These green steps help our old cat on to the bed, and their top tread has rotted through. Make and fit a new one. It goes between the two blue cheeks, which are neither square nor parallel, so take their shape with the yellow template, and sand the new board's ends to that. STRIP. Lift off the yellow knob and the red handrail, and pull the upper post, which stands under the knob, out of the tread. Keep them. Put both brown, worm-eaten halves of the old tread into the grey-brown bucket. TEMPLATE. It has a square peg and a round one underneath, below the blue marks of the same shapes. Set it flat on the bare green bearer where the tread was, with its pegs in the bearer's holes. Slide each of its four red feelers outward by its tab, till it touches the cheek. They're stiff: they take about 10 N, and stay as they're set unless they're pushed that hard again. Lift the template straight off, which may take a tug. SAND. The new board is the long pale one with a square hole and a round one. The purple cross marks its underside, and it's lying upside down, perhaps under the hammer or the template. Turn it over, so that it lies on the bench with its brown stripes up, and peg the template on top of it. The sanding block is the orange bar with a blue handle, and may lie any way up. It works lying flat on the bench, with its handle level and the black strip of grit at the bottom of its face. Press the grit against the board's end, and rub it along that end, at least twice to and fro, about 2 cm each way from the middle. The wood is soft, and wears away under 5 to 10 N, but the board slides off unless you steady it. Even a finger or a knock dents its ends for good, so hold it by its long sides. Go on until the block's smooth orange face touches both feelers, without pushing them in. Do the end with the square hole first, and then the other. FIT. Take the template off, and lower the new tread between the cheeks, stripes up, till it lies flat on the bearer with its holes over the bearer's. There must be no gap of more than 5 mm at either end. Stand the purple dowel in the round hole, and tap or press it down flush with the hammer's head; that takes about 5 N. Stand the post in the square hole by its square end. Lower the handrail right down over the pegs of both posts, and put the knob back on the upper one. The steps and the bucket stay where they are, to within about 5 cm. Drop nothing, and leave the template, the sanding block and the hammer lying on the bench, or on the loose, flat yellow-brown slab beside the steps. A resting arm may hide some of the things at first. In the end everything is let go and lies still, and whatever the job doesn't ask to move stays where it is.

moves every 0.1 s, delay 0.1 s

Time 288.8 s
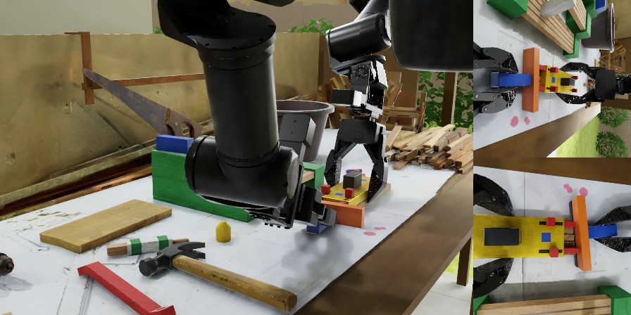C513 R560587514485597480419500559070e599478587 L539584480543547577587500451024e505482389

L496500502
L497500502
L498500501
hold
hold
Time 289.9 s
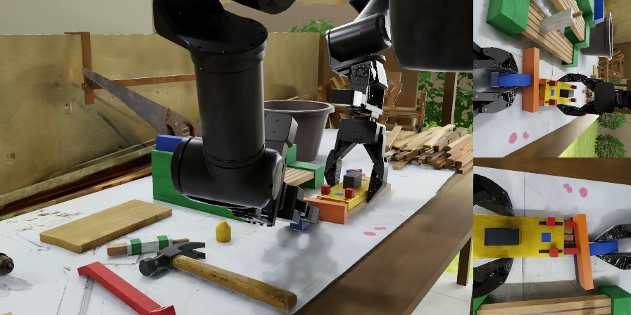C513 R560587514485597480419500559070e599478587 L531584484542546578588501452024e504483391

L515502491
L523502487
L529502483
L530502483
L524502486
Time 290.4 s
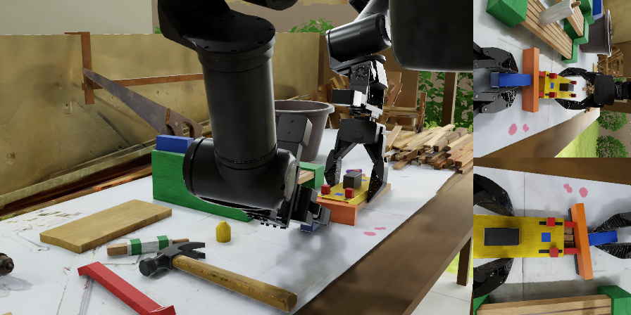C513 R560587514485597480419500559070e599478587 L537583481541546579588502453024e505483389

L518502489
L508502494
L501502498
L495501501
L492501503
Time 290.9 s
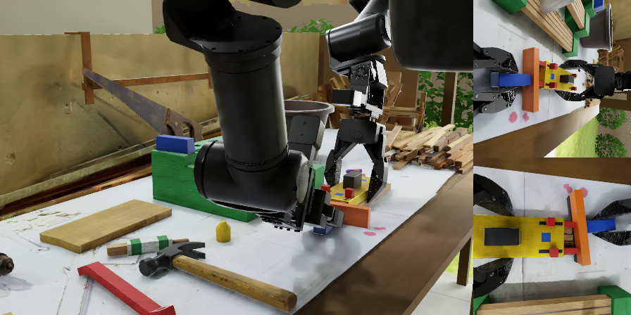C513 R560587514485597480419500559070e599478587 L541584479542546578588501452024e506482388

L491501503
L494501502
L495501502
L495501502
L498501501
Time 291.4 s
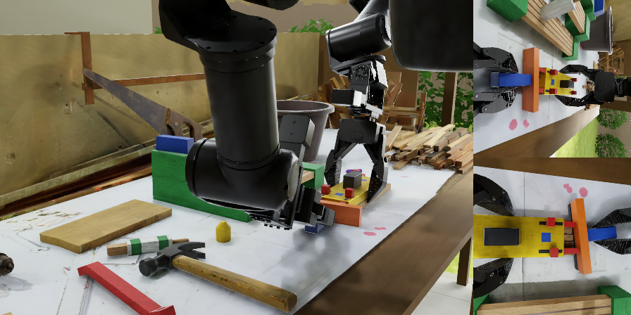C513 R560587514485597480419500559070e599478587 L538584481542546578588501452024e505483389

L501501501
L503501501
L503501502
L503501502
L503501501
